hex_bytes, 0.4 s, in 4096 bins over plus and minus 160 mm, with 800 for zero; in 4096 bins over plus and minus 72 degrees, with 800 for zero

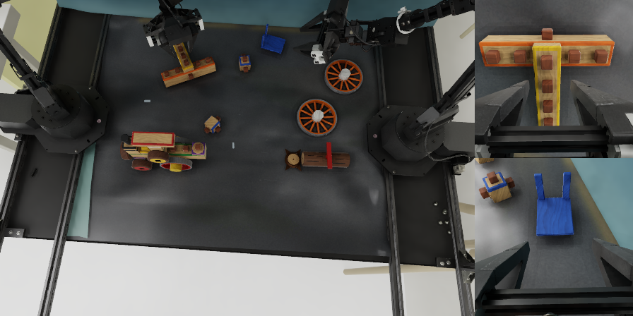R 192 746 578, -82 50 30, 33 -2 94, 65. L -152 731 523, 9 97 -22, -93 0 -36, 42. Camera 811, 1 96 27, 100 -1 0

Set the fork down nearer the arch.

7EF7E291B8007F8806000800800800800800800590
